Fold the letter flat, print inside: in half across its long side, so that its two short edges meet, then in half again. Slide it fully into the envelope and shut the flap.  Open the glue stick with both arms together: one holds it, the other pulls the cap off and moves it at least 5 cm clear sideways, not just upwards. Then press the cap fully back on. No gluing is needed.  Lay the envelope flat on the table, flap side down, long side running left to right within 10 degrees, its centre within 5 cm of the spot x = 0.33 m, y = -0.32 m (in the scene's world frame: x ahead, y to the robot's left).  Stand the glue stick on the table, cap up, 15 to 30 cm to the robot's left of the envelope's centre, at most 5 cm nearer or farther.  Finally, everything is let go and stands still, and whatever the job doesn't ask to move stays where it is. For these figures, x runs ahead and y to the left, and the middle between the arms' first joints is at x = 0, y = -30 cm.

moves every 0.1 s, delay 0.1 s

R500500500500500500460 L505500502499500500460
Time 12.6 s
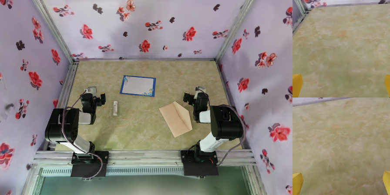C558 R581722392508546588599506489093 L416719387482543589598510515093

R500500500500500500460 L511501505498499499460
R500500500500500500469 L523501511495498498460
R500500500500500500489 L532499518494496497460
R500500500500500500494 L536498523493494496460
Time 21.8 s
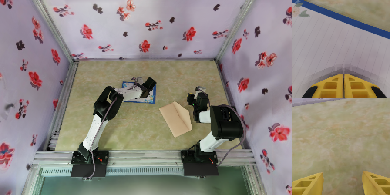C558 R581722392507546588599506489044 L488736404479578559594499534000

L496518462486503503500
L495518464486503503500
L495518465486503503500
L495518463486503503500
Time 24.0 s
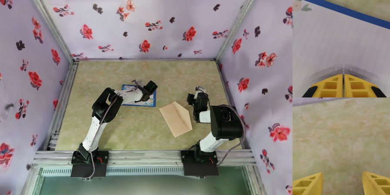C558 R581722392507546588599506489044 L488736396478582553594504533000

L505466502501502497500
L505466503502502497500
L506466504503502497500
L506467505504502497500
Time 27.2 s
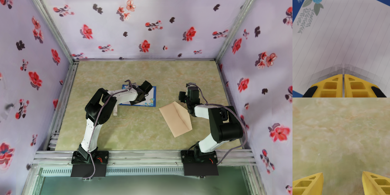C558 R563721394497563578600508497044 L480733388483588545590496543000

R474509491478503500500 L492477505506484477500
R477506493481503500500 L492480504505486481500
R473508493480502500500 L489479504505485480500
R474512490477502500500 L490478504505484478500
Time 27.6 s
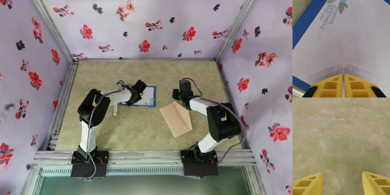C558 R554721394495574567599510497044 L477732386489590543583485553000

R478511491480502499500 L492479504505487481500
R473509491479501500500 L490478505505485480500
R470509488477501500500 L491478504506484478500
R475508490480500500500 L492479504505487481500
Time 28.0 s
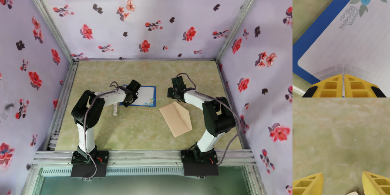C558 R544723395494585553600509496044 L472732383496591540573475564000

R470508487479499501500 L491479504505486480500
R468509484476499501500 L491478506506485479500
R473508487479500501500 L492480505505487482500
R468508485477499502500 L491480505505486481500
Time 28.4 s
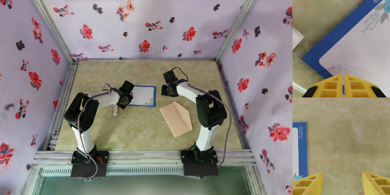C558 R533723396491591540599511497044 L466732380502592539561468573000

R470509482475499501500 L492480506506486480500
R473508484478499501500 L493482505506487482500
R475509481479498501500 L495484507506488483500
R480510478479499500500 L500486510506490484500
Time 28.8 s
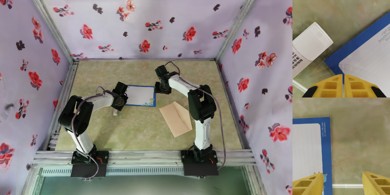C558 R524724396488596525599513498044 L462732378508592538548462579000

R481510482480499499500 L500488510506491485500
R485509482482499499500 L500486511507492487500
R490510480484499499500 L502485512507493489500
R494511481485500499500 L503484514508494490500
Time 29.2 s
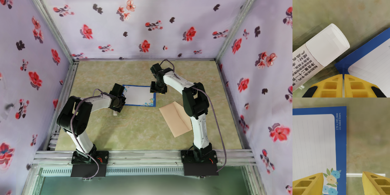C558 R518726395486598514599514498044 L461735376513592538541460582000

R495511483486500499500 L503485514508495491500
R494512485487500499500 L502487513507495492500
R496510485489500498500 L502486513507495493500
R498510486490500498500 L502486513507496493500
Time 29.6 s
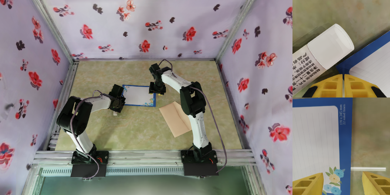C558 R516728395486599508599514497044 L461735377514591539538458583000

R499510486490499498500 L502486513506496494500
R499509487491499499500 L502486512506497494500
R500508487492500498500 L502486512506497494500
R501505487493500498500 L501486512505497495500
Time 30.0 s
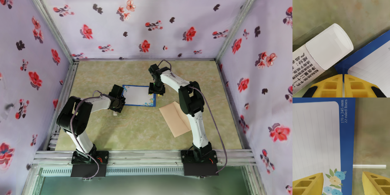C558 R516730394486599505599515497044 L462735377515590541536457582000

R501504488493500498500 L501487510505497496500
R501504487493500498500 L502489507504498497500
R501504488493500498500 L502491506503499498500
R501504489494500498500 L501495503
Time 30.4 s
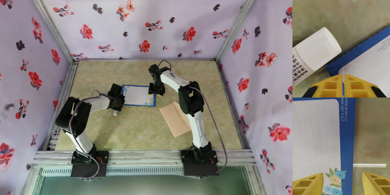C558 R516730393486599503599514497044 L462733380517588544533452582000

R500503491495500499500 L500498501
R500501494
R500500497
hold
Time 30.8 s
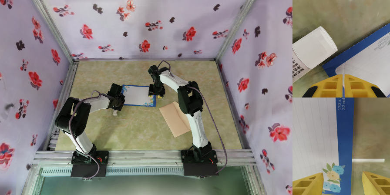C558 R516731391487599498599513497044 L462733380517588545533452582000

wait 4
R499500501 L500502501
R498500501 L500504501500501500500
R497501500 L500509501
R495502500 L500513501500502500500
R495507500 L501516500
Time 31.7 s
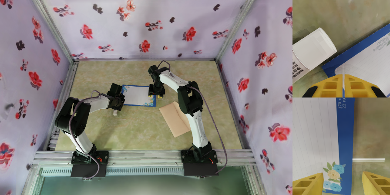C558 R515731391487599498599513496044 L462732380518587546532451581000

R496510500 L500519498
R497509501 L499520495498502501500
R498509502 L498522493497502502500
R498511503 L498523492496502502500
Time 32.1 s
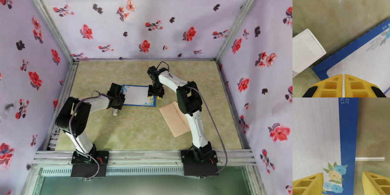C558 R515732390488599497599512496044 L462732382519586548531448580000

R498512503 L498523492496502502500
R499514502 L497522492496502502500
R499515501 L497521492496502503500
R499514501 L497520492496502503500
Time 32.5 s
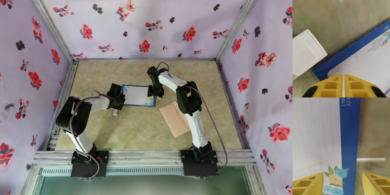C558 R514734390487599497599512496044 L462733382520586548531448580000

R499513501 L497520492496502503500
R499510501 L498520492496502503500
R500509501 L498517492497502502500
R499508501 L499510495
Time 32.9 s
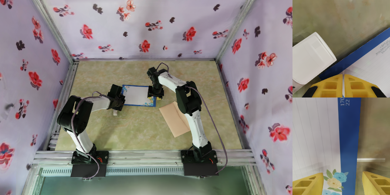C558 R514735390487599498599513496044 L462736381519587546532451581000

R500508501 L500505497
R500508501 L499505496
R500508500 L499504496
R500506500 L499504496
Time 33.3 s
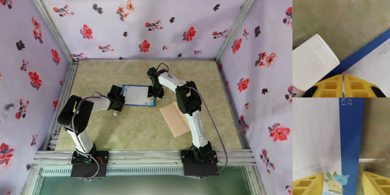C558 R514736390487599498599513496044 L462736381519586547533450580000

R500505500 L499504495
R500505500 L499504496
R500505500 L499504496
R499505500 L499504497
R497504500 L499503497
R495503500 L500503498
R492502500 L500503499
R492502500 L500503498
R491501501 L500503499
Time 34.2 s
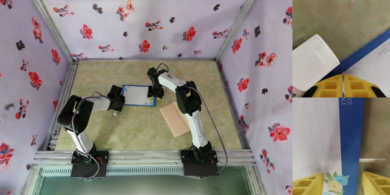C558 R514736390487599498599513496044 L462736381519586547533450580000

R491501501501500500500 L500503499
R493501502 L500503498
R494501502 L500503499
R494501502 L500503498
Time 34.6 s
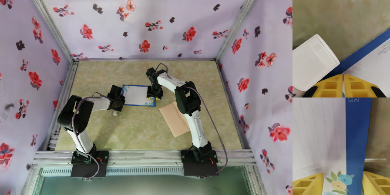C558 R513736390487599498599512495044 L462736381519586547533450580000

R494501502 L500503498
R494501502 L500503499
R494501502 L500503498
R495501501 L500503498
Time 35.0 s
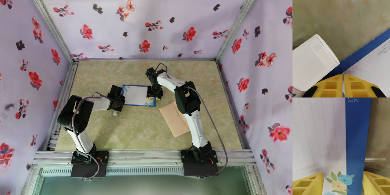C558 R513736390489599498599511495044 L462736381519586547533449580000

R495500501 L500503498
R495500501 L500503499
R495500501 L500503498
R495499501 L500503498
R495498501 L500503498
R495494501 L500503498
R494490501 L500503498
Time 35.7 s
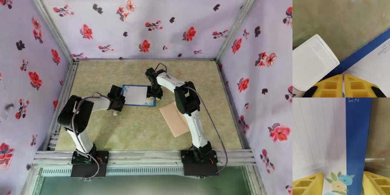C558 R513736390489599498599511495044 L462736381519586547533449580000

R493482501 L500503498
R491475501 L500503498
R488466500 L500503498
R485462499 L500503498
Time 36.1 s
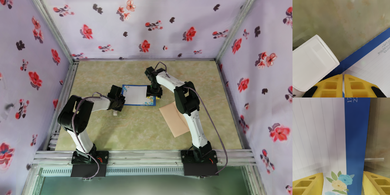C558 R512732391490599499599510495044 L462736381519586547533449580000

R480461497500500505500 L500503498
R477463495499500507500 L500503498
R475468492498500514500 L500503498
R473472491497500520500 L501503498
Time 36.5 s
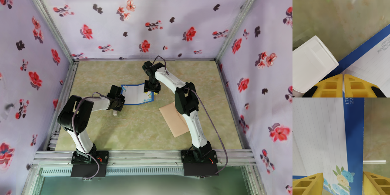C558 R507721393486599502599514496044 L462736381519586547533449580000

R472474492497499525500 L501503497
R469468495499500530500 L501503497
R458462497500499531500 L500503497
R457456501503500527500 L501503497
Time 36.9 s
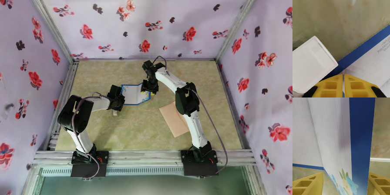C558 R499721390468595496595532494044 L461736382519586547532449580000

R456453505505501522500 L501503497
R458454508506501519500 L501503497
R469461509506502515500 L501503497
R477475509504502511500 L501503497
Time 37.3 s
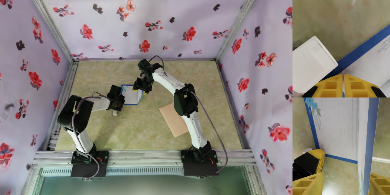C558 R484712390451587498587549497044 L461736382519586547532449580000

R483488509501503508500 L501503497
R484490510502502507500 L501503497
R485491509502502507500 L500503497497500501500
R488489508502502506500 L501503497
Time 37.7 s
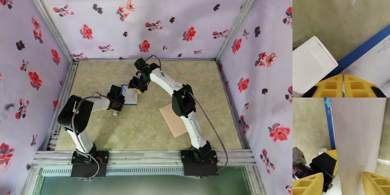C558 R479712390448585498585552495044 L461736382519586547532449580000

R490488509503502506500 L501503497
R492488510503502506500 L501502498
R493489510503501505500 L501502498
R493490510503501505500 L501502498
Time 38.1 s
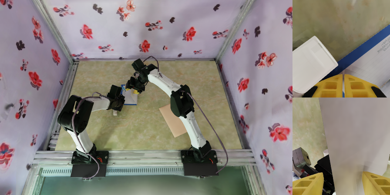C558 R475712390445584498584555495044 L461736382519586547532449580000

R493491510503501505500 L501502498
R496490508503501504500 L501502498
R498488508503501504500 L501502498
R500487509503501504500 L501502498
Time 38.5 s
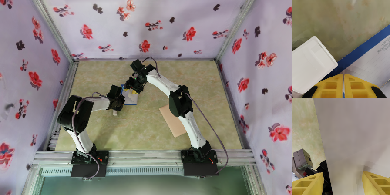C558 R473713390444583498583555495044 L461736382519586547532449580000

R501487510503501504500 L501502498
R502487510503501503500 L501502498
R502488510503501503500 L501502498
R503490509503501503500 L501502498
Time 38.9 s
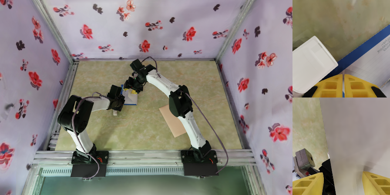C558 R472712390443582499582557496044 L461736382519586547532449580000

R504494506 L501502498
R503496503 L501502498
R504496502 L501502498
R505497501 L501502498
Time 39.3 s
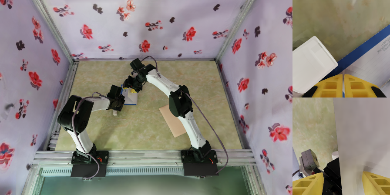C558 R471711391441581500581558497044 L461736382519586547532449580000

R505497501 L501502498
R504497500 L501502498
R502494500 L501502498
R500493499 L501502498
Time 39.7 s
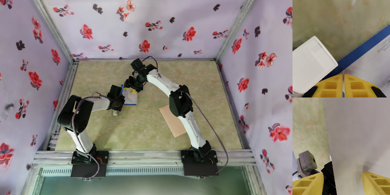C558 R473713391442582499582558495044 L461736382519586547532449580000

R500492500 L501502498
R500492500 L501502498
R500493500 L501502498
R500495500 L501502498
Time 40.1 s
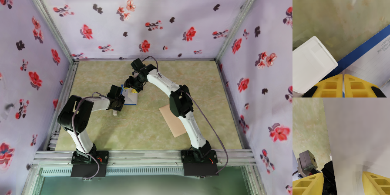C558 R473711392442581500581558496044 L461736382519586547532449580000

L501502498
L501502498
L501502498
L501502498
R499501500 L501499498
L501497498
R498501500 L501490498
R497501500 L501483498
R496501500 L501476498
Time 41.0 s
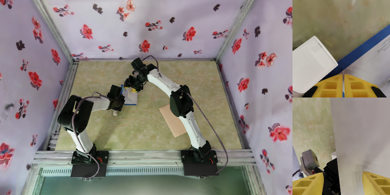C558 R473710392441581500581559496044 L461736381518587546533450580000

R494501500 L501469498
R493502500500500501500 L499465495
R493505499 L499460495503500499500
R490511499 L497459492506500498500
